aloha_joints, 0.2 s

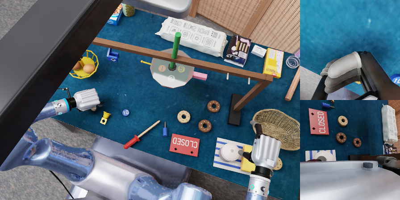R joints 0 -56 2 -106 -93 90 3, 305 -392 225, 40 50 -77, 88 2 47, 99, tips -22 47 137, -29 165 135, -29 83 76, -47 87 73, -63 88 64. L joints -25 -75 14 -95 98 63 35, 256 246 23, -13 -11 -98, 67 -75 -1, 45, tips 33 77 135, 38 140 133, 36 85 76, 53 87 71, 70 91 66. Camera 21 -129 1083, 32 13 -94, 36 -93 0
[-0.443, -1.307, 0.245, -1.657, 1.714, 1.102, 0.618, 0.46, 0.033, 0.077, 0.135, 0.038, 0.140, 0.133, 0.036, 0.085, 0.076, 0.053, 0.087, 0.071, 0.070, 0.091, 0.066, -0.007, -0.970, 0.040, -1.842, -1.619, 1.565, 0.050, 1.00, -0.022, 0.047, 0.137, -0.029, 0.165, 0.135, -0.029, 0.083, 0.076, -0.047, 0.087, 0.073, -0.063, 0.088, 0.064]

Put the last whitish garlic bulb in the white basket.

[-0.434, -1.330, 0.246, -1.630, 1.717, 1.109, 0.614, 0.53, 0.033, 0.078, 0.135, 0.038, 0.140, 0.133, 0.036, 0.085, 0.076, 0.053, 0.087, 0.071, 0.070, 0.091, 0.066, -0.007, -0.970, 0.040, -1.842, -1.619, 1.565, 0.050, 1.00, -0.022, 0.047, 0.137, -0.029, 0.165, 0.135, -0.029, 0.083, 0.076, -0.047, 0.087, 0.073, -0.063, 0.088, 0.064]
